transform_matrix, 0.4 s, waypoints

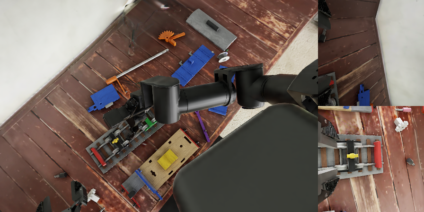R 376 48 125, 12 51 -85, 98 -22 1, 40. L 382 326 207, 79 -23 -56, -29 -96 -1, 82. Camera 180 48 953, 18 -20 -96, -75 -66 0
right matrix: 0.182 0.976 0.120 0.376 0.834 -0.218 0.507 0.048 0.521 0.008 -0.854 0.125; gripper: 0.040
left matrix: 0.538 -0.291 0.791 0.382 -0.174 -0.957 -0.234 0.326 0.825 -0.012 -0.565 0.207; gripper: 0.082

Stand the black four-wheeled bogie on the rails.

right matrix: 0.134 0.988 0.075 0.371 0.855 -0.153 0.496 0.070 0.501 -0.003 -0.865 0.120
